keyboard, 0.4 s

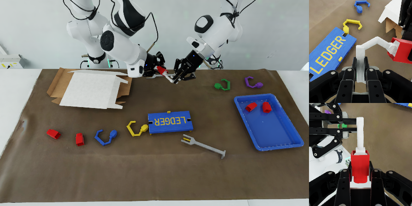R 49 642 659, 61 72 34, -63 70 -34, 32. L 115 662 608, -62 70 -34, -58 -13 80, 14. Camera 876, 2 82 58, 100 -2 0

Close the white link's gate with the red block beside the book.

R> d2 f3 w4 k6 e7 l3 x31 L> d1 f6 w11 i8 q9 j4 x14
